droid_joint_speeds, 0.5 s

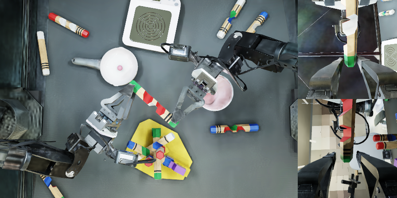R joints -31 11 29 -81 -82 141, 5 -28 245, -74 67 2, -4 -2 -100, 34. L joints -20 2 44 -75 -75 130, 72 68 238, 74 -67 -2, -5 -3 -100, 21. Camera 7 -5 863, 7 6 -100, 0 -100 -6

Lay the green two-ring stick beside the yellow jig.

[-0.11, -0.02, 0.03, -0.08, -0.09, 0.00, 0.43, 0.00, 0.01, 0.00, -0.01, 0.01, 0.01, 1.00]
